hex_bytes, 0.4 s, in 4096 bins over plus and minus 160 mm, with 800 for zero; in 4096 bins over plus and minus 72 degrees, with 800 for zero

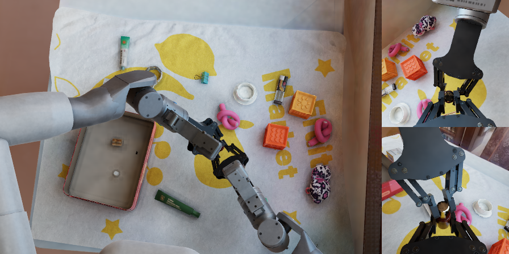R 70 1255 212, -44 34 83, 84 -19 51, 21. L 64 1221 208, 64 71 -28, -58 21 -79, 16. Camera 1366, 0 98 20, 100 0 0

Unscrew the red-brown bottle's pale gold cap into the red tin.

7E380581870680286CFFF7FB8098009448086AAFFF
